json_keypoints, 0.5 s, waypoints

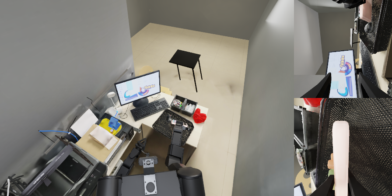R 568 -342 97, 61 -38 -70, -66 25 -71, 16. L 391 13 195, 77 -64 0, 0 0 -100, 42. Camera -113 0 1316, 66 -3 -75, -8 -100 -3
{"right": {"points": [495.5, -296.7, 180.4, 580.2, -346.3, 109.1, 556.8, -337.3, 83.9]}, "left": {"points": [299.3, 90.3, 195.3, 391.2, 13.1, 163.9, 391.1, 12.9, 226.3]}}

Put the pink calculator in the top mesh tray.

{"right": {"points": [461.9, -289.1, 142.5, 556.4, -343.8, 81.7, 509.5, -325.9, 32.9]}, "left": {"points": [297.2, 92.2, 192.3, 389.1, 15.0, 160.3, 389.1, 15.0, 224.2]}}
